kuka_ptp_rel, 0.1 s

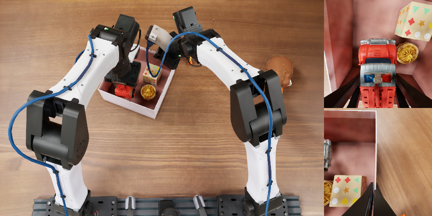R joints 23 130 99 -30 -27 -38, 474 25 77, 24 59 -77, 92 -38 -1, 3. L joints -18 116 93 -65 0 -6, 373 125 99, 3 -1 -100, -22 -98 0, 48. Camera 29 25 884, 31 -1 -95, -1 -100 1

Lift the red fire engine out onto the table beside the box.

R: PTP_REL {A1 0.00, A2 -0.04, A3 0.06, A4 -0.10, A5 0.00, A6 0.00}
R: GRIP(0.0)
L: PTP_REL {A1 0.14, A2 -0.67, A3 1.09, A4 -1.02, A5 0.05, A6 0.13}
L: GRIP(2.6)
